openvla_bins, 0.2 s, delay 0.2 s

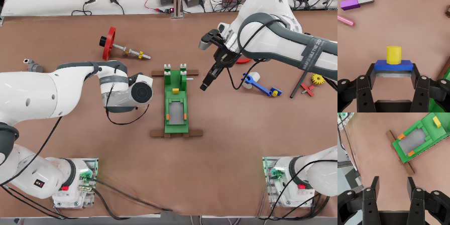R 141 -104 760, -35 59 73, 49 -55 68, 46. L -150 -59 1008, -17 2 99, 86 -49 16, 56. Camera 1042, -3 -33 -94

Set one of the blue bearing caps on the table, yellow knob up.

127 128 129 129 128 128 134 145 130 119 140 131 144 46
